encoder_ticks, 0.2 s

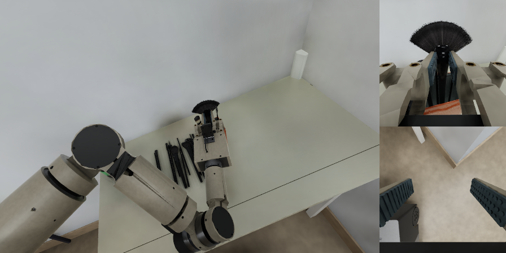R joints 118 -87 69 82 -9 -59 -154, 411 -447 -235, 32 -3 -95, -2 -100 2, 76. L joints -36 110 42 -87 -38 109 -145, 679 192 194, 91 38 -16, 40 -92 7, 18. Base. Head 25 53. Camera 341 19 607, 53 39 -75, 35 -91 -23
3388,1056,2834,2984,1943,1382,295,76,1636,3299,2524,1058,1610,3292,396,18,0,0,2048,2332,2649

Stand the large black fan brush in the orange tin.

3388,1056,2834,2984,1943,1382,295,76,1677,3292,2519,1082,1650,3299,412,0,0,0,2048,2332,2649
